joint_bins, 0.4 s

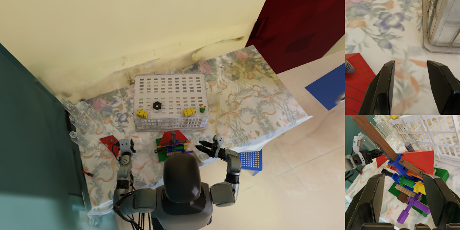R joints -14 -16 -25 -25 21 65 70, 250 -109 182, 49 84 -22, 62 -52 -59, 40. L joints -7 41 -1 -1 -41 18 7, 325 271 83, 89 6 -46, 6 -100 -2, 35. Camera -43 47 1163, 43 -3 -90, -6 -100 0

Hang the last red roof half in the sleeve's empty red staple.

128 128 128 128 128 128 128 124 125 114 136 129 127 131 159 108
